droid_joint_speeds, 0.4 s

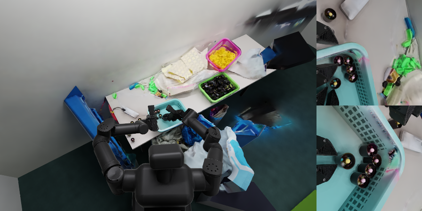R joints -57 -24 74 -58 -35 22 35, 589 -20 28, 26 62 -74, 93 -38 0, 17. L joints 103 147 75 -103 118 -8 71, 548 88 130, 66 9 -75, 15 -99 1, 37. Camera -103 25 1388, 51 0 -86, 1 -100 0

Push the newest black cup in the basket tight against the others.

[-0.05, 0.19, 0.00, 0.22, 0.02, -0.02, 0.02, 0.85, 0.03, -0.43, -0.12, -0.38, -0.25, -0.09, -0.04, 0.65]
